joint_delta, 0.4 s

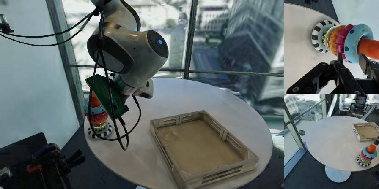R joints -15 7 5 -140 46 119 -53, 421 63 172, -12 66 -74, -14 73 67, 34. Camera 206 -425 495, 55 69 -48, 78 -63 -1

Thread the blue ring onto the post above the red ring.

R462463457553426398532540
